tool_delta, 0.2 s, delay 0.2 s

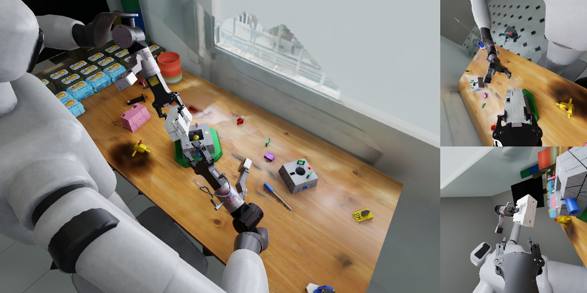R -81 552 422, -63 -39 67, -45 89 10, 62. L -150 528 551, 40 82 -41, -90 43 -3, 47. Camera 735, 0 78 62, 100 0 0

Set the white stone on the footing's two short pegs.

R500501500500500500501 L479487509477487479456
